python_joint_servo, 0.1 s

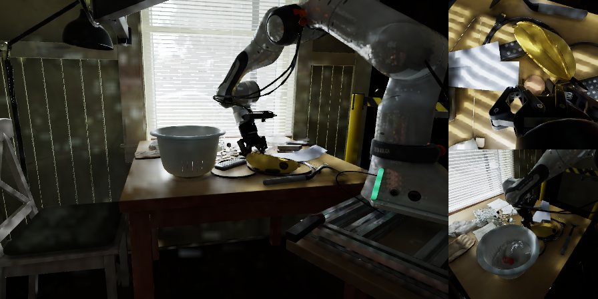R joints 4 56 -17 -80 11 104 -12, 564 -109 17, -52 2 -86, 5 100 0, 62. Camera -257 727 322, 76 -61 -22, -62 -78 1
arm.servo_j([0.062, 0.976, -0.302, -1.393, 0.186, 1.812, -0.204])
arm.gripper.move(0.062)

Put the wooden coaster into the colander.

arm.servo_j([0.060, 0.981, -0.300, -1.395, 0.189, 1.818, -0.208])
arm.gripper.move(0.061)
